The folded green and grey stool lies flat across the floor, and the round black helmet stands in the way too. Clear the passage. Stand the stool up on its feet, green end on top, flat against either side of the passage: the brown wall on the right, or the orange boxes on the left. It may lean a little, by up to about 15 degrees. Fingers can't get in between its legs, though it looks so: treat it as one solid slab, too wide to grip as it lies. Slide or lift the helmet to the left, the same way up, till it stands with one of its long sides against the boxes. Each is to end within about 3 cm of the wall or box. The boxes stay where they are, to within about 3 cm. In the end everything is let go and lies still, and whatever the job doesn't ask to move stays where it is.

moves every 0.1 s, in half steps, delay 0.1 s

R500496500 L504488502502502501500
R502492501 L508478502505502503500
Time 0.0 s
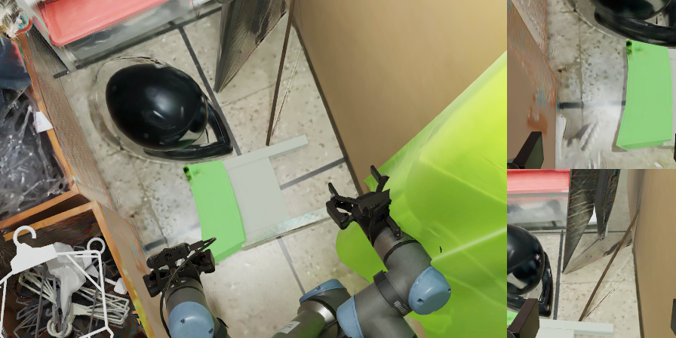C577 R548813318467554578593502538087 L458849279480586547592501539088

R502488501499500497500 L513466501506504505500
R503486504 L513466501506502505500
R501486503 L512464503505504504500
R502488501 L510466502507502503500
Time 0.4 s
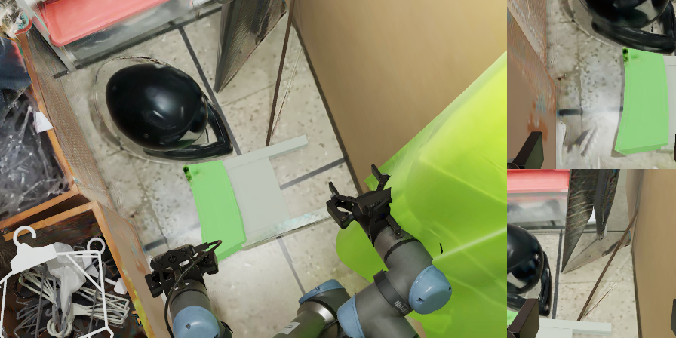C577 R548811318468554578593501538087 L460844280478584550593502537088

R502488501501498498500 L513466501506504505500
R504488502 L511470501506502505500
R503488504 L513468501505504504500
R502488501499500497500 L511466501505502503500
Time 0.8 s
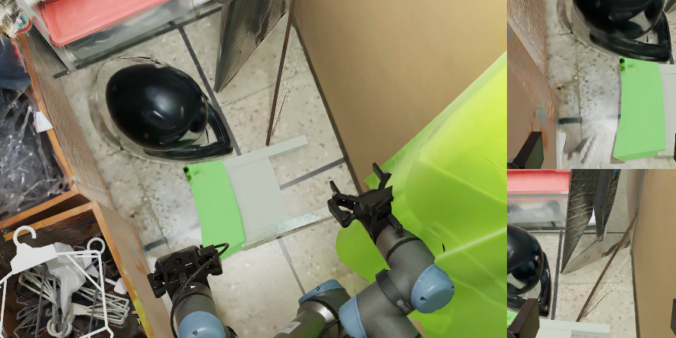C577 R549809318468555577592500539087 L462839280477582553593503536088

R501488503 L513464500507504503500
R502488501 L513466500507504503500
R501488503 L513466500506504505500
R502488501499500497500 L513466501506502505500
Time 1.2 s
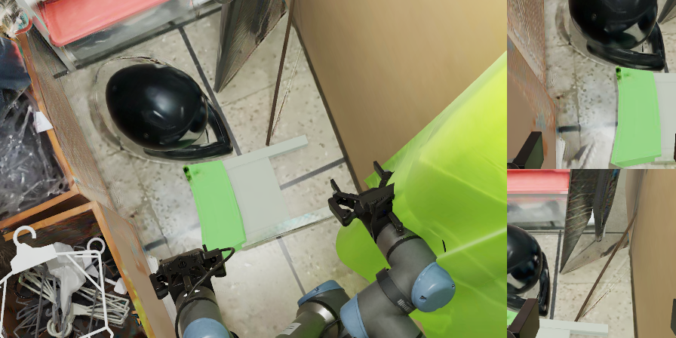C577 R549807318468555577592499539087 L464833280477579557594504534088

R503488504 L513466500506502505500
R502490501 L511470501505502503500
R501490503 L512468499505504503500
R499488502 L512470499505504503500
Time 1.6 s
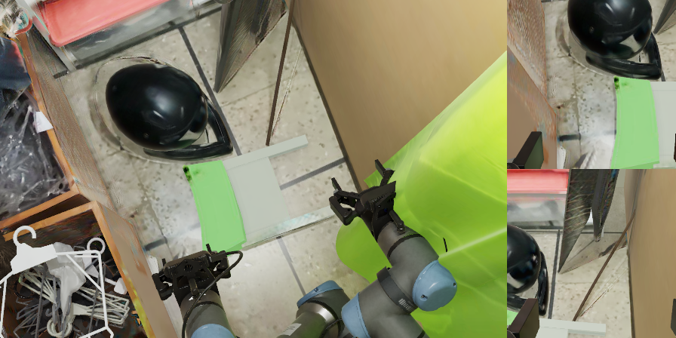C577 R549805319469556577592498539087 L466827280475576560594505533088

R501488503501498498500 L513468500505504503500
R501488503 L513466500505504503500
R501490503 L515466501507504503500
R501488503498500499500 L513468500506504505500
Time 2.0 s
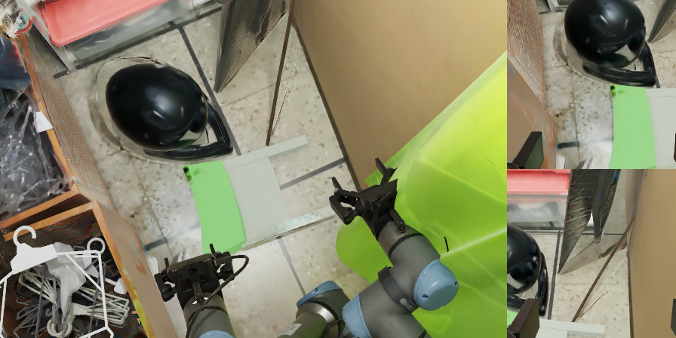C577 R549803319469556577592497539087 L468822280476574563595505531088

R501488503 L514466498506502505500
R501490503 L512466497505502503500
R501490503499500497500 L513468500505502503500
R499490502 L513468500505504503500
